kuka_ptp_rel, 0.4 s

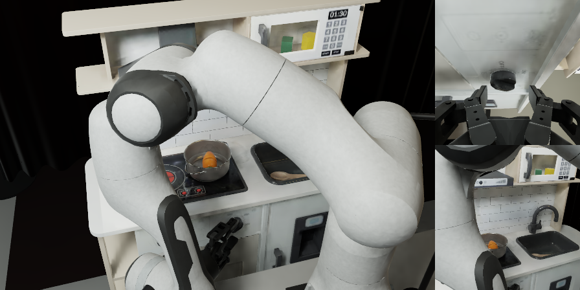R joints 56 62 9 -126 -69 85 56, 284 124 -57, 66 -76 -1, -1 -1 100, 55. Camera -401 340 738, 78 -20 -60, -26 -97 -1

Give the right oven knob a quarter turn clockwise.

PTP_REL {A1 -0.55, A2 0.18, A3 -0.87, A4 -0.22, A5 -1.06, A6 0.69, A7 0.09}
GRIP(55.0)
